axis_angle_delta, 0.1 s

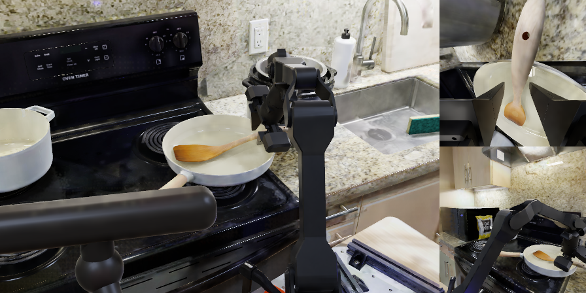R 482 -166 120, 46 9 -88, -88 15 -45, 42. Camera -427 386 741, 76 -37 -53, -44 -90 0

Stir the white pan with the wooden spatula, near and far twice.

position: -0.3 0.0 0.5; gripper: 4.2
